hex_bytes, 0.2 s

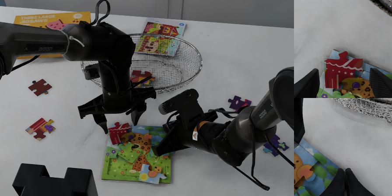R 51 600 454, -45 64 62, 80 -1 60, 3. L -62 581 454, 0 100 0, 94 0 34, 63. Camera 616, 0 74 67, 100 0 0

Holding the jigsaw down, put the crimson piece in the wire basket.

7F980A8077F37F57F2FA18008088248008008005FC
